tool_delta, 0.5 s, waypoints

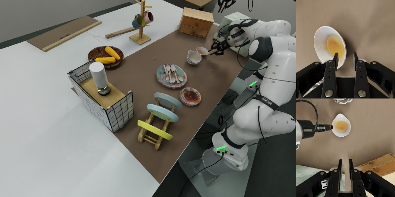R 608 375 1148, 0 100 0, -79 0 61, 17. L 641 664 1032, -46 84 30, 70 55 -46, 34. Camera 723, 9 81 58, 99 -11 0

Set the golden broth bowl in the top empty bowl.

R500500500500500500499 L502497519501501500466
